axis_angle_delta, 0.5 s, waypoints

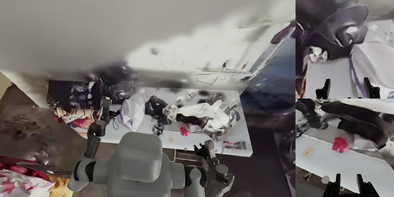R 241 -381 87, 75 27 -60, 34 -94 0, 34. L 466 234 123, 80 -13 -59, -15 -99 2, 70. Camera -103 -25 1227, 53 1 -85, 5 -100 2

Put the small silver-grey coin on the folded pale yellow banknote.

right position: -1.4 6.6 -5.8; rotation: -0.13 0.31 -0.94 2.8; gripper: 3.3
